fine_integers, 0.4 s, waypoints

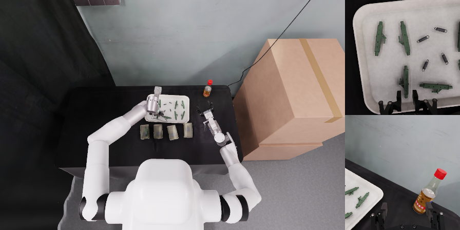R 598 -234 118, 95 30 -10, 32 -88 35, 71. L 563 71 44, 26 -3 -97, -11 -99 0, 21. Camera -4 -22 1184, 45 -1 -90, 1 -100 1
59832,-23441,11774,21768,7641,20788,7060,56344,7081,4366,30922,-1704,4052,2114

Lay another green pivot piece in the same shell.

59832,-23441,11774,21768,7641,20788,7060,56308,7128,1629,30927,-2011,4013,2159
